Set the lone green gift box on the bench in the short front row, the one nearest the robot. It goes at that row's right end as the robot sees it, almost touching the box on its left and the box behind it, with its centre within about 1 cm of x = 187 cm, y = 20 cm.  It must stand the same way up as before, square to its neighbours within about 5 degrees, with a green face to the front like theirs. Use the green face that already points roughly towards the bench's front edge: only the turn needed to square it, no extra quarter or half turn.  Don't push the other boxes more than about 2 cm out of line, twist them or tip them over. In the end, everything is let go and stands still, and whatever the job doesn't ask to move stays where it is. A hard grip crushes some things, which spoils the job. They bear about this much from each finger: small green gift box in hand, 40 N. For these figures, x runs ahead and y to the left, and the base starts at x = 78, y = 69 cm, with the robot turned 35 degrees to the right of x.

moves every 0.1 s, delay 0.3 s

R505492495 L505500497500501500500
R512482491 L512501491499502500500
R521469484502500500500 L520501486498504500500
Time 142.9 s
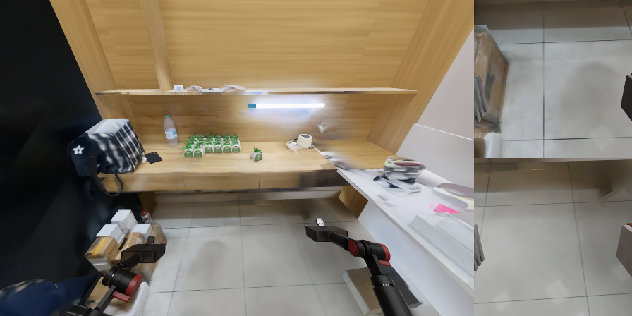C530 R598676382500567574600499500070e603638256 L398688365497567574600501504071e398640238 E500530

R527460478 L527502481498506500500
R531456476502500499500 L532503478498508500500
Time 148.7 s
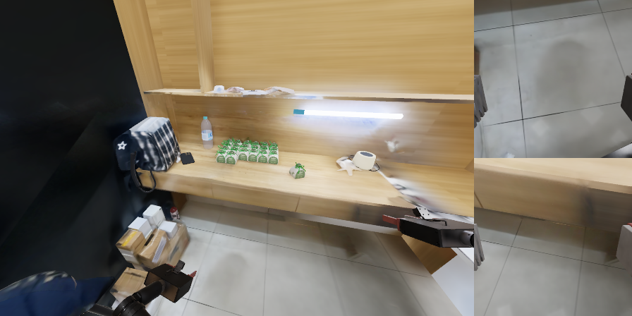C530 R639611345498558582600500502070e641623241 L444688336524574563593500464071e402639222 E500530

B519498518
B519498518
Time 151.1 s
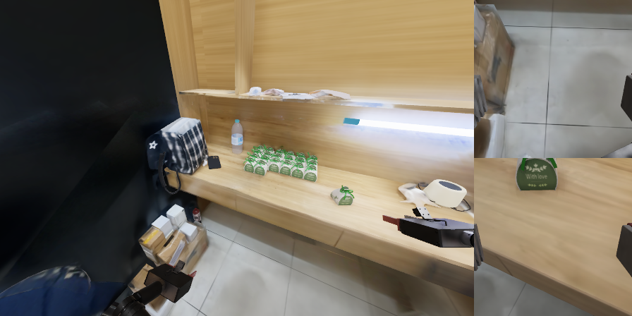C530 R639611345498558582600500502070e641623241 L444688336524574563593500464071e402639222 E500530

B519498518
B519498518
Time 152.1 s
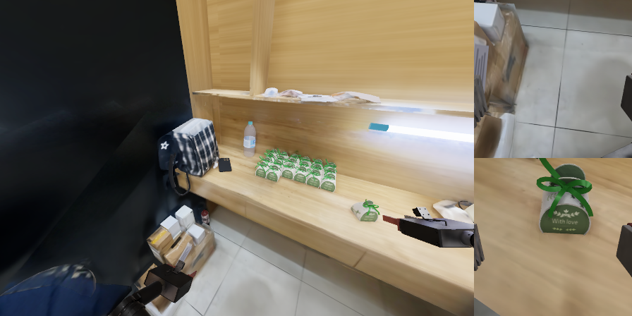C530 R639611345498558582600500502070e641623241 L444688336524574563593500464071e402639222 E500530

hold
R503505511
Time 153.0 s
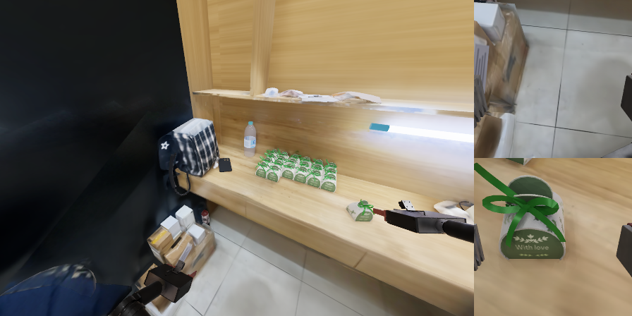C530 R644618359502558581600500498069e639625249 L444688336524574563593500464071e402639222 E500530

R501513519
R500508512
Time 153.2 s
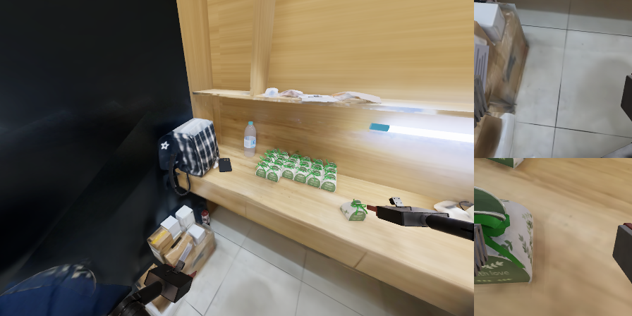C530 R645622368503558581600500496066e637625254 L444688336524574563593500464071e402639222 E500530

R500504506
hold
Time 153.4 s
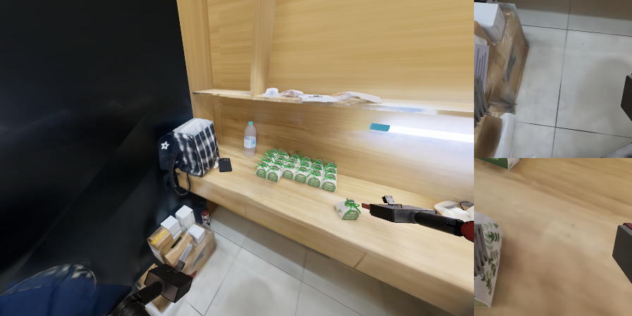C530 R645626373503558581600500496066e635626257 L444688336524574563593500464071e402639222 E500530

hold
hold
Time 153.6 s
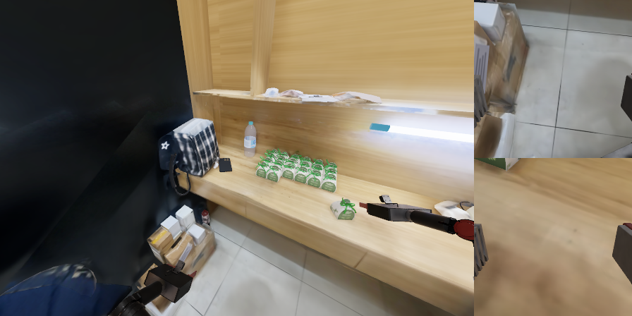C530 R646627375503558581600500496066e634626258 L444688336524574563593500464071e402639222 E500530

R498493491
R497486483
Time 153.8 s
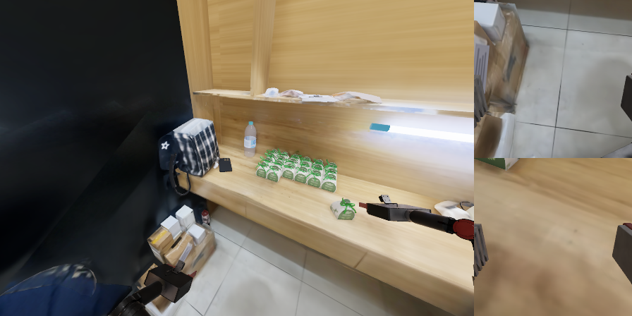C530 R646627375503558581600500496066e634626258 L444688336524574563593500464071e402639222 E500530

R491479473
R484475466
R473478466
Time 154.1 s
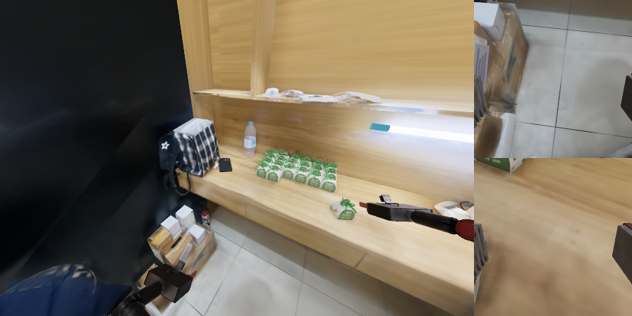C530 R644625373503557582600500496066e635626257 L444688336524574563593500464071e402639222 E500530

R466482468500498500500
R463489474
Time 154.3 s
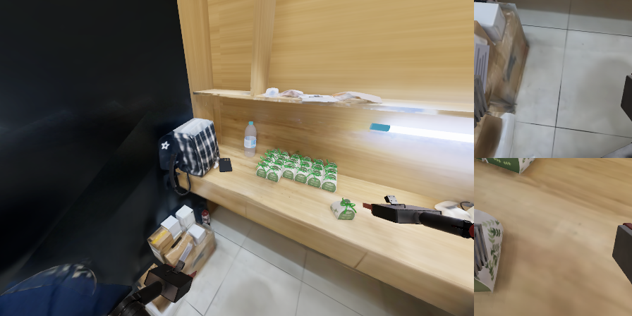C530 R642620367503557582600500496066e636626255 L444688336524574563593500464071e402639222 E500530

R462494480
R470497486500499500504
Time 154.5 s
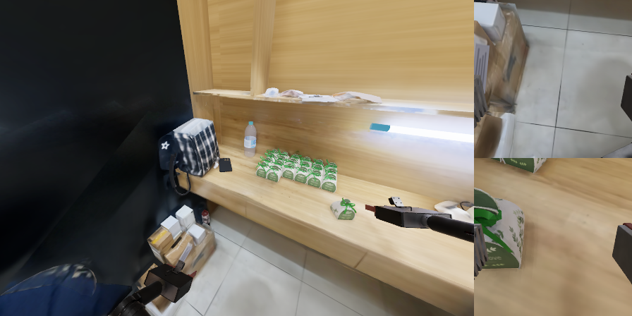C530 R636615359503557582600500497066e636626253 L444688336524574563593500464071e402639222 E500530

R478499491
R489500496
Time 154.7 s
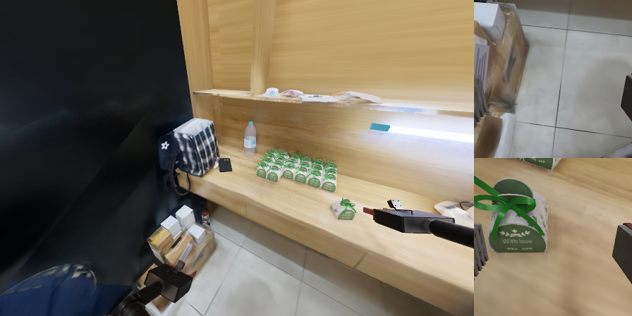C530 R628613354502558582600500497066e636626252 L444688336524574563593500464071e402639222 E500530

R498501500
hold
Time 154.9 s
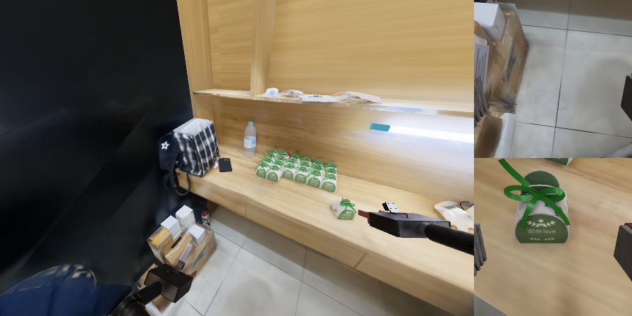C530 R622612351501558582600500498068e634627253 L444688336524574563593500464071e402639222 E500530

hold
hold
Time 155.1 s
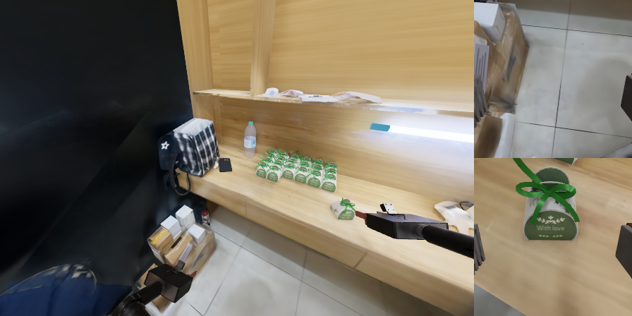C530 R620613350501558582600500499069e634628253 L444688336524574563593500464071e402639222 E500530

R500504509
R500508519
R500513529
R500516536
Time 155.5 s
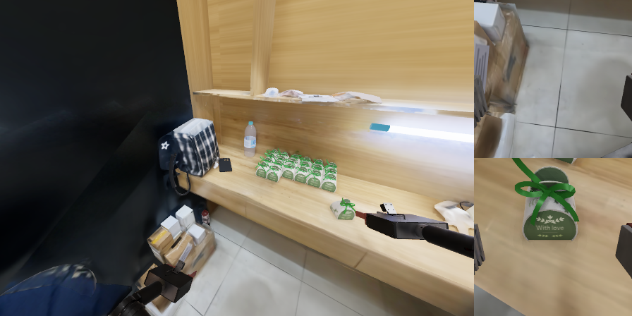C530 R620613351501558582600500498069e633628253 L444688336524574563593500464071e402639222 E500530

R500518536500500500495
R500519535500499500495
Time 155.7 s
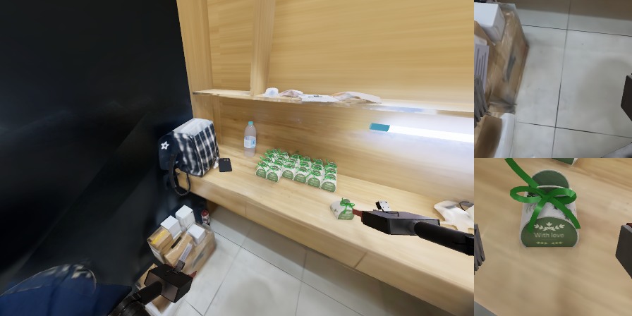C530 R620615356501558581600500498069e632628255 L444688336524574563593500464071e402639222 E500530

R500518530
R501516525
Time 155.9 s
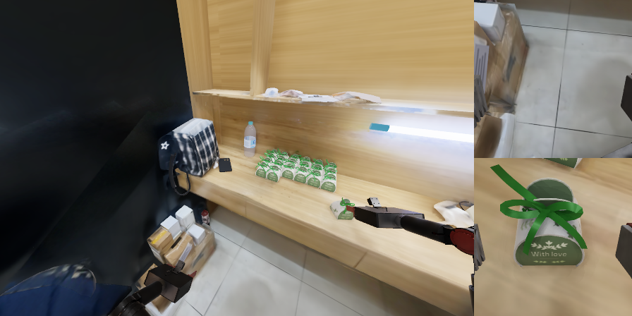C530 R620619364501558581600500498068e630629258 L444688336524574563593500464071e402639222 E500530

R501511516
R500507509
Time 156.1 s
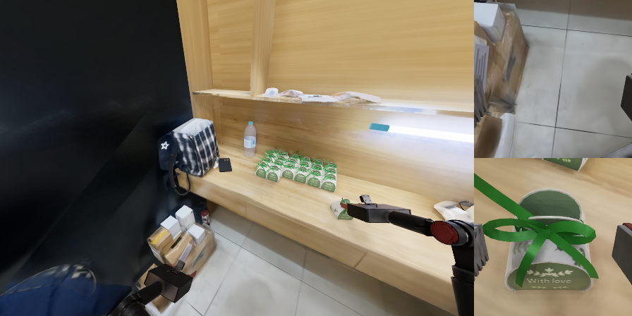C530 R620623371501558581600500499065e628629261 L444688336524574563593500464071e402639222 E500530

R500504504
hold
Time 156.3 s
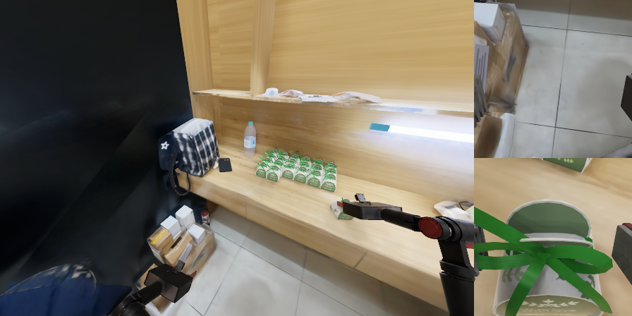C530 R621626376501558581600500499065e626629262 L444688336524574563593500464071e402639222 E500530

hold
hold
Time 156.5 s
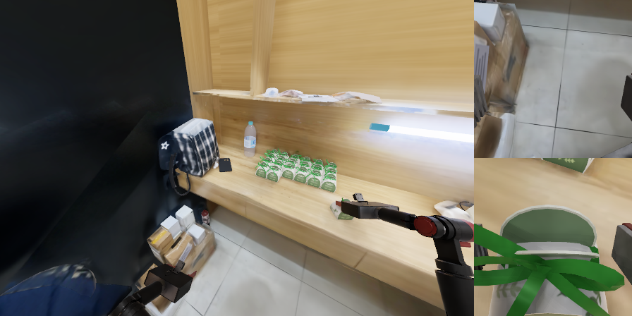C530 R621627378501558582600500499065e626629263 L444688336524574563593500464071e402639222 E500530

R500500501500500500495
R500500500500500500495
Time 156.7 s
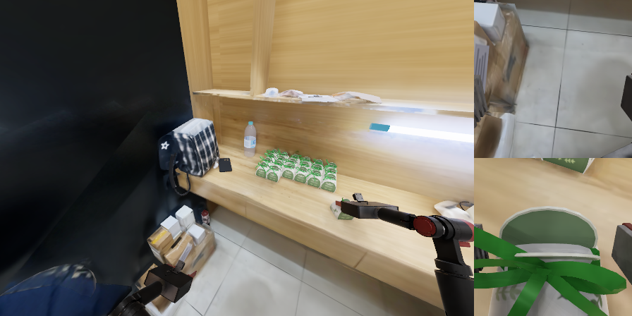C530 R621627378501558582600500499065e626629263 L444688336524574563593500464071e402639222 E500530

R500500500500500500491
R500501500500500500491
R500500500500500500491
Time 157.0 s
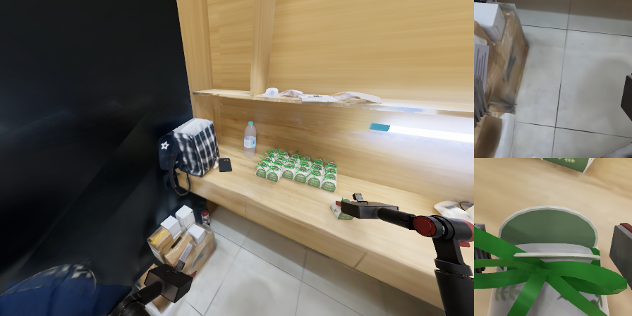C530 R621627378501558581600500499062e626629263 L444688336524574563593500464071e402639222 E500530

R500500500500500500491
R500500500500500500491
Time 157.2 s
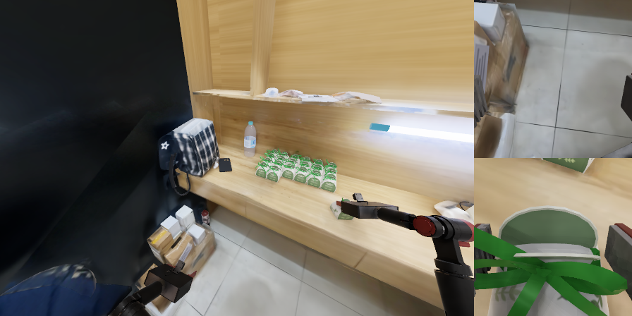C530 R621627378501558582600500499056e626629263 L444688336524574563593500464071e402639222 E500530

R500500500500500500491
R500500500500500500491
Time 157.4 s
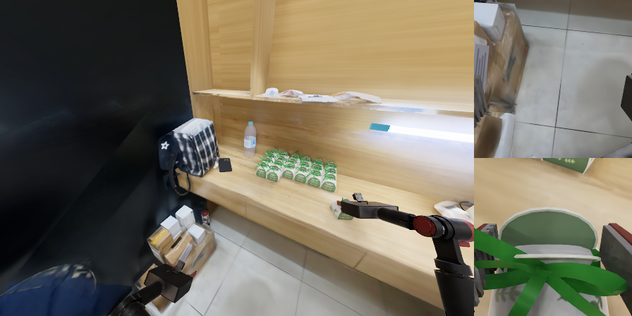C530 R621627378501558582600500499050e626629263 L444688336524574563593500464071e402639222 E500530

R500501500500500500491
R500500500500500500495
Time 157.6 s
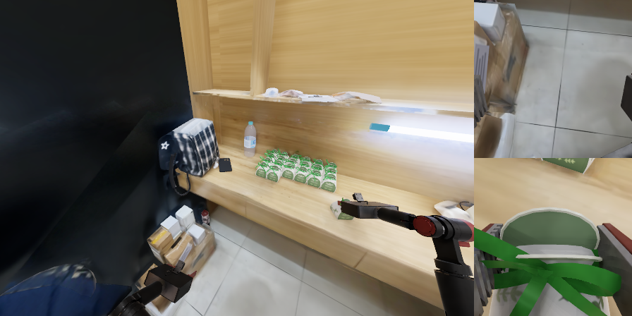C530 R621627378501558582600500499044e626629263 L444688336524574563593500464071e402639222 E500530

R500500500500500500495
R497491500500501500495
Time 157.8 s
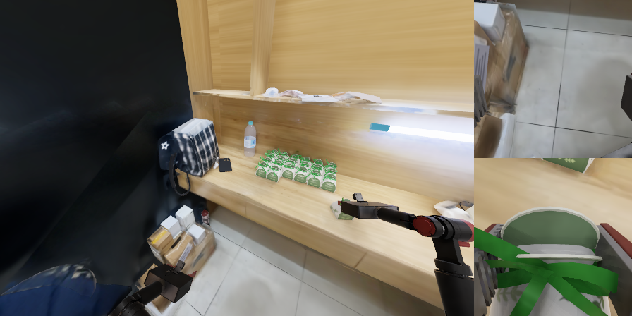C530 R621627378501558582600500499043e626629263 L444688336524574563593500464071e402639222 E500530

R494481500500502500506
R476477502501506500500
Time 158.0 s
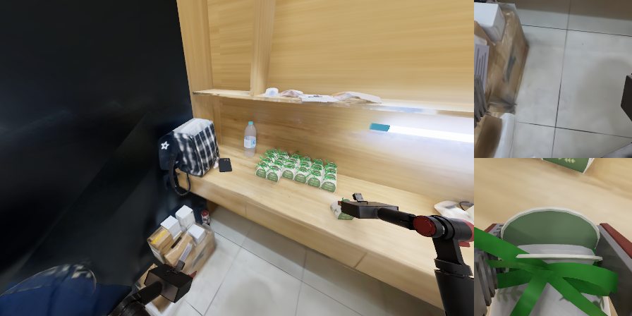C530 R621627378501558582600500499043e626629263 L444688336524574563593500464071e402639222 E500530

R459478502500510500500
R449487502500514499500
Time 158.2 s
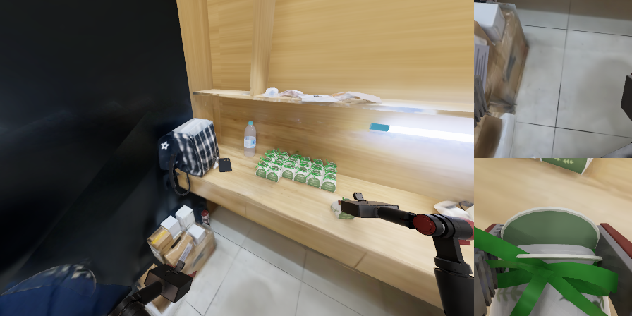C530 R620625378502558581600500498043e625629265 L444688336524574563593500464071e402639222 E500530

R444493502501517499500
R444497502501519499500
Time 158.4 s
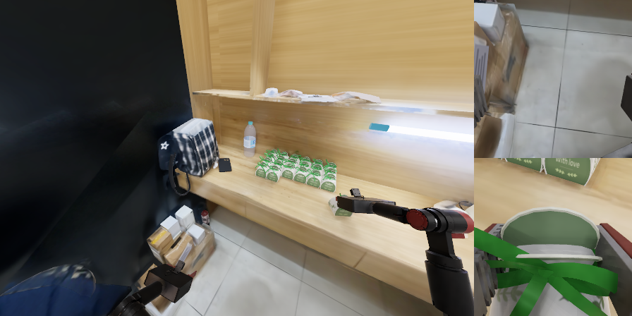C530 R614620378507558581600500491043e620629271 L444688336524574563593500464071e402639222 E500530

R444501502500520500500
R449501502500518500500
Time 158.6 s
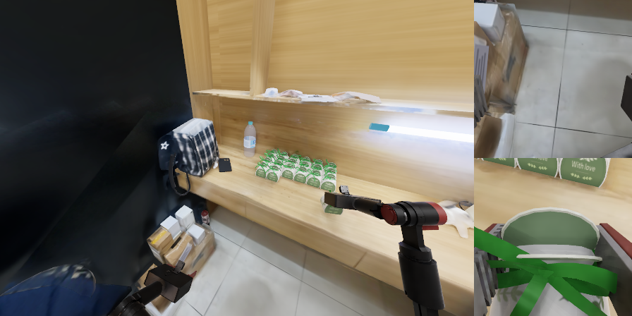C530 R603618378517558580598500479043e609629278 L444688336524574563593500464071e402639222 E500530

R456502501500516500500
R469501500500512500500
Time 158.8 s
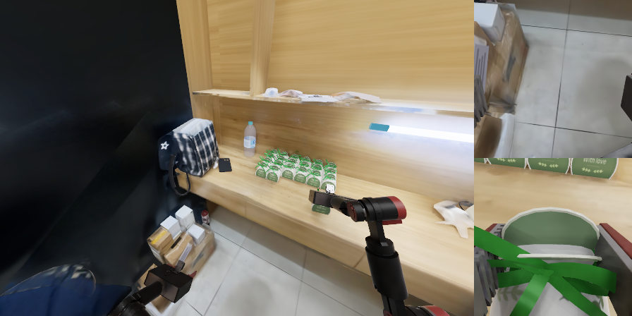C530 R591618379529558576593500464042e595628283 L444688336524574563593500464071e402639222 E500530

R477501501500507499500
R488500501501503500500
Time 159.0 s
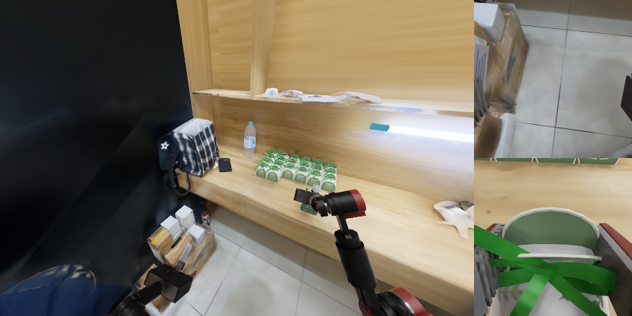C530 R580619379539558572588500452042e583625286 L444688336524574563593500464071e402639222 E500530

R498500500
hold
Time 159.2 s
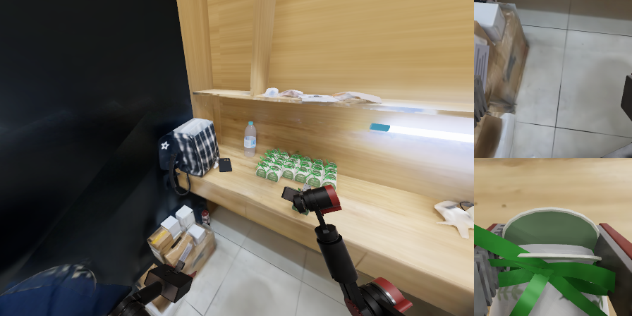C530 R574619379544558568584500445042e576622288 L444688336524574563593500464071e402639222 E500530

hold
hold
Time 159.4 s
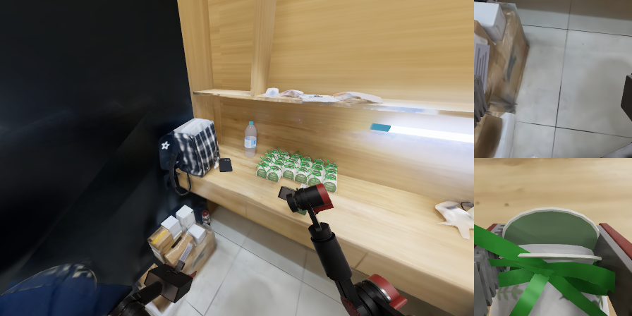C530 R572619379546558568583500444042e574621288 L444688336524574563593500464071e402639222 E500530

B505498503
B510496505
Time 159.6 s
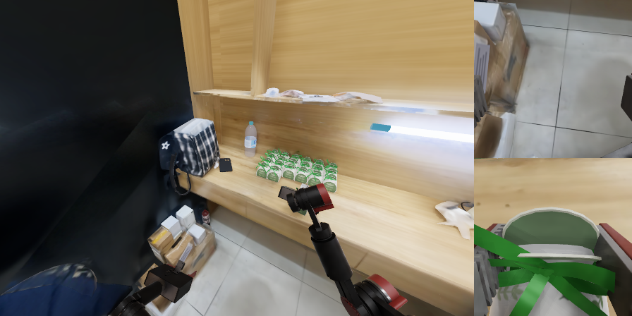C530 R572619379546557568583500444042e574621289 L444688336524574563593500464071e402639222 E500530

B514494506
B517493506
B517493508
B517493508
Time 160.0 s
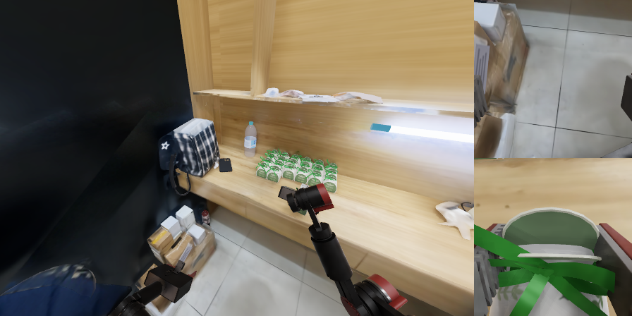C530 R572619379546558568583500444042e574621289 L444688336524574563593500464071e402639222 E500530

B517493508
B517493508
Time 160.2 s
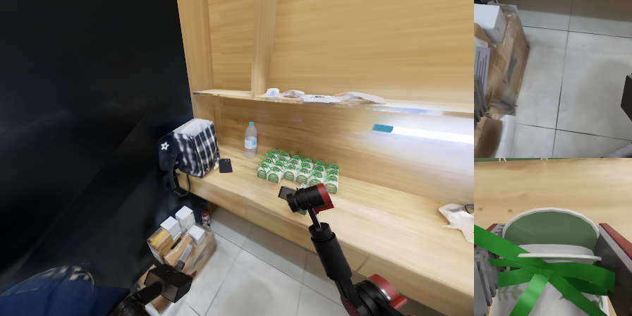C530 R572619379546558568583500444042e574621288 L444688336524574563593500464071e402639222 E500530

B518493508
B518493508
